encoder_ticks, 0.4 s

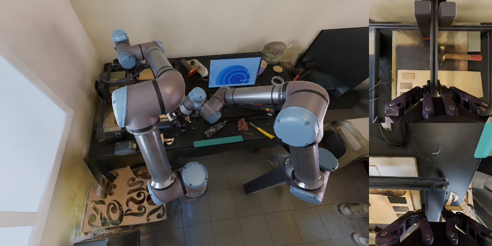R joints 136 -54 92 -151 -70 -39, 352 392 73, 1 50 -87, -100 0 -1, 47. L joints 104 -61 75 -105 -90 104, 637 597 174, 0 0 -100, 100 0 0, 22. Camera -154 377 952, 50 -7 -87, -12 -99 1
3600,1438,3096,330,1249,1606,47,3227,1360,2905,853,1030,3234,22

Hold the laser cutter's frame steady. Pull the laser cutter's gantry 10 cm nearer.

3600,1438,3096,330,1249,1606,6,3233,1323,2960,837,1030,3240,0
